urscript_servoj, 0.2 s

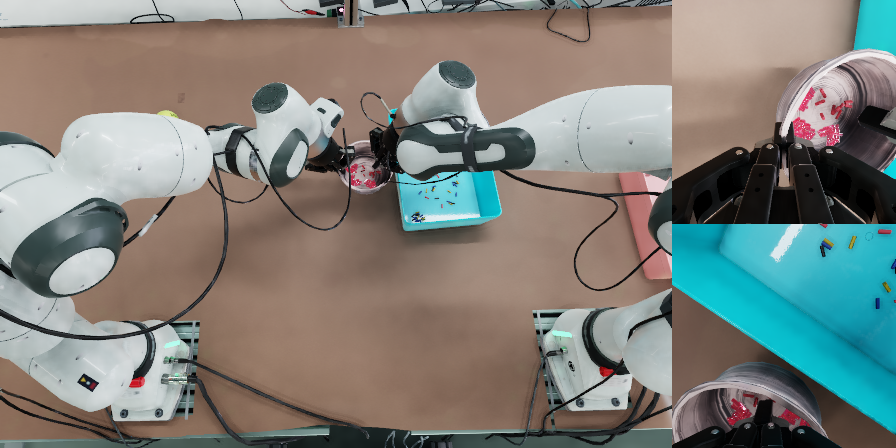R joints 35 22 10 -119 20 152 79, 428 -46 116, -2 31 -95, -80 -58 -17, 2. L joints -33 21 -13 -124 -24 158 -28, 418 47 113, 2 -35 -94, 6 -93 35, 6. Camera -20 55 1069, 30 1 -96, -3 -100 -2
servoj([0.6186, 0.3823, 0.1710, -2.0753, 0.3564, 2.6468, 1.3873]) # right
rq_move(248) # right
servoj([-0.5738, 0.3631, -0.2355, -2.1590, -0.4129, 2.7543, -0.4956]) # left
rq_move(238) # left

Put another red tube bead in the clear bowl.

servoj([0.6038, 0.3674, 0.1941, -2.0770, 0.4091, 2.6390, 1.3360]) # right
rq_move(255) # right
rq_move(254) # left
